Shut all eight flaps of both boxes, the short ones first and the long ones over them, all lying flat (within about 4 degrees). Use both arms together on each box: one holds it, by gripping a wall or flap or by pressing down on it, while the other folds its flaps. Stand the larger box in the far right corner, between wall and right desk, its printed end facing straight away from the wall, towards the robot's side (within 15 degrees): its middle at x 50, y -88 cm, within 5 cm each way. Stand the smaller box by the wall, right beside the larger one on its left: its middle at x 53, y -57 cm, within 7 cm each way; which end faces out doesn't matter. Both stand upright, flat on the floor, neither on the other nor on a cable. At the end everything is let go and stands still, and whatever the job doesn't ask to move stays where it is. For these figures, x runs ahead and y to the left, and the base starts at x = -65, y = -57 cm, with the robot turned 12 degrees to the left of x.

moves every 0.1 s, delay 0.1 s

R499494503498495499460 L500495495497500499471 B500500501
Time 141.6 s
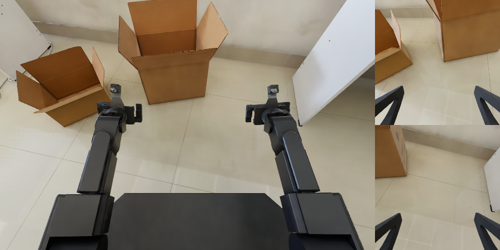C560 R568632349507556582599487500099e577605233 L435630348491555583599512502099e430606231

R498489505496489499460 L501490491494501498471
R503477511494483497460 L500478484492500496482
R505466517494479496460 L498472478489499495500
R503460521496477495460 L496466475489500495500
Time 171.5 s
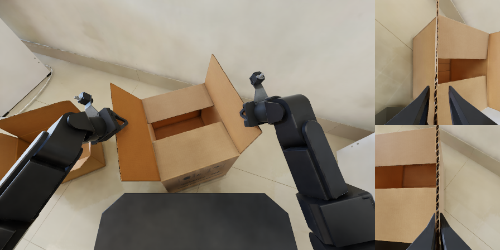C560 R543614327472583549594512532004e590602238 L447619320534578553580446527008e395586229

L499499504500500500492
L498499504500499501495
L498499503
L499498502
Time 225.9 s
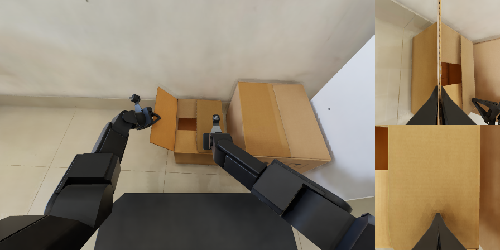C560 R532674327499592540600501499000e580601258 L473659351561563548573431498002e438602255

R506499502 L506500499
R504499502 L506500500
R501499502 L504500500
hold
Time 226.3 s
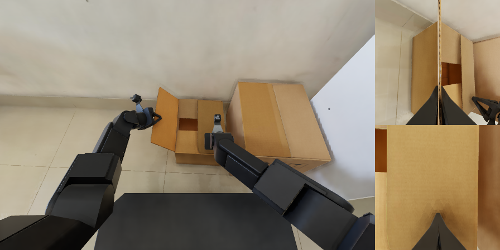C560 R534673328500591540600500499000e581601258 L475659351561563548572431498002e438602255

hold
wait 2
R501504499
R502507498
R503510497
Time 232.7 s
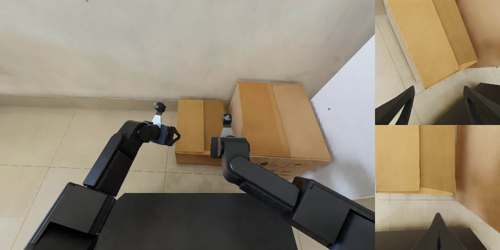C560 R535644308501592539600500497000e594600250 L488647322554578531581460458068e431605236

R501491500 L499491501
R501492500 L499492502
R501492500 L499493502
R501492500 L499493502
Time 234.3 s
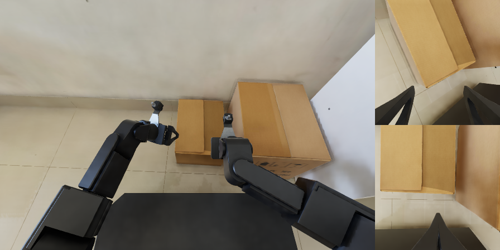C560 R535642308500591541600500498000e596599250 L488645322555577533581460458068e430605235

hold
hold
hold
hold
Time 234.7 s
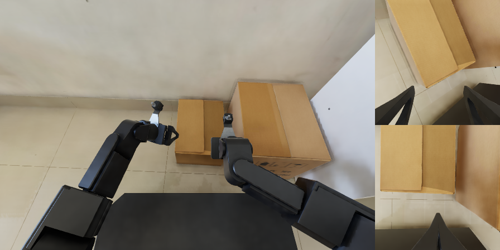C560 R535642308500591541600500498000e596599250 L488645322555577533581460458068e430605235

hold
hold
hold
hold
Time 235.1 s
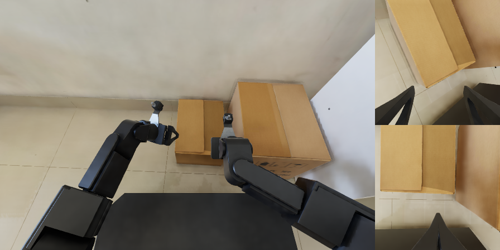C560 R535642308500591541600500498000e596599250 L488645322555577533581460458068e430605235

done
